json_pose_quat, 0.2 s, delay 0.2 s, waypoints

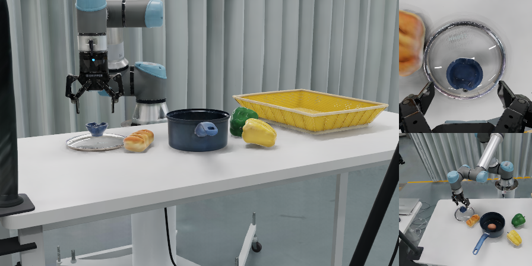R 593 -66 87, -1 0 -100, 18 -98 0, 88. Camera 1914 269 342, -97 -4 -23, -4 100 0
{"arm": {"position": [0.593, -0.066, 0.087], "rotation": [0.000, 0.996, 0.089, -0.003], "gripper": 0.088}}

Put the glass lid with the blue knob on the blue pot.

{"arm": {"position": [0.593, -0.066, 0.066], "rotation": [0.000, 0.996, 0.091, -0.002]}}
